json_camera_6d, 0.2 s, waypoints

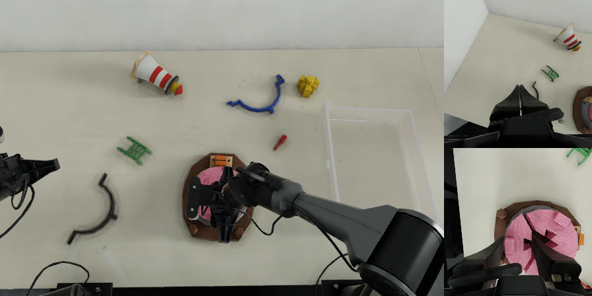R -12 145 773, -28 38 88, 6 -91 41, 52. L -381 39 642, -18 -13 98, 96 -26 14, 0. Camera 834, 0 -42 -91
{"right": {"position": [-0.012, 0.145, 0.773], "rotation": [-0.959, -0.164, -0.229, 0.058, -0.911, 0.409], "gripper": 0.052}, "left": {"position": [-0.381, 0.039, 0.642], "rotation": [-0.234, -0.957, -0.174, 0.956, -0.258, 0.136], "gripper": 0.000}}

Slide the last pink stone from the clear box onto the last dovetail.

{"right": {"position": [-0.011, 0.140, 0.779], "rotation": [-0.959, -0.176, -0.224, 0.068, -0.905, 0.420], "gripper": 0.051}, "left": {"position": [-0.382, 0.039, 0.642], "rotation": [-0.234, -0.957, -0.174, 0.956, -0.258, 0.136], "gripper": 0.000}}
